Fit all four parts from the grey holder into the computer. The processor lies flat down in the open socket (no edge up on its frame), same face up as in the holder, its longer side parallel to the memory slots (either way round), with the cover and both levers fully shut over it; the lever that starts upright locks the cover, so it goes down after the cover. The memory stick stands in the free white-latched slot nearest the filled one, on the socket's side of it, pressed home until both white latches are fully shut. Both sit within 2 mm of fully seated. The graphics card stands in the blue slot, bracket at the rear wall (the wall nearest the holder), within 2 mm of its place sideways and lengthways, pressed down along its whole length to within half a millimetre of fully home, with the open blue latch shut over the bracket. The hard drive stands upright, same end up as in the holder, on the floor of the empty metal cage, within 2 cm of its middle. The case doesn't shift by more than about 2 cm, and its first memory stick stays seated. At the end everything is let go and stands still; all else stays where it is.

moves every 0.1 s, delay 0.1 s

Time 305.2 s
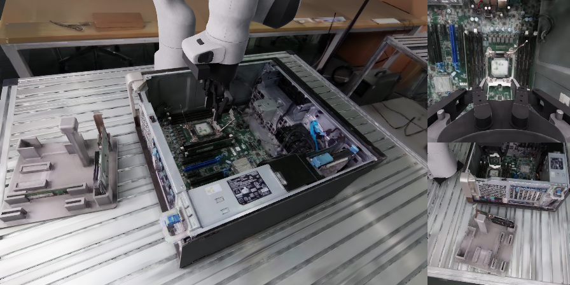C548 R511599365499600499457501590045e511467459

R495503498
R499500498
hold
hold
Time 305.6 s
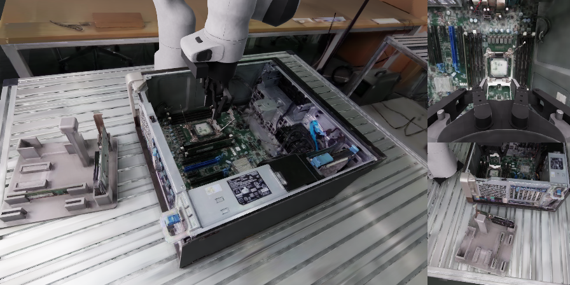C548 R510598365500600500458500591045e510467460

R498501501
hold
hold
hold
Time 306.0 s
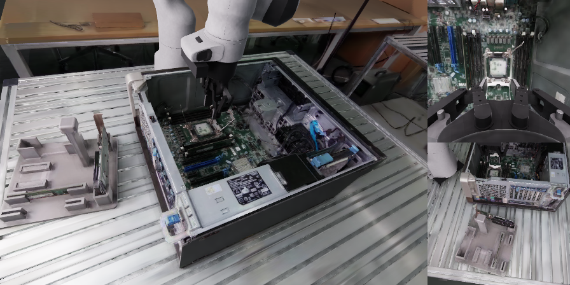C548 R510599365500600500458500591045e510467461

hold
R510498504500500500479
R519496508500500500479
R526495511500500500461
R524496512500500500471
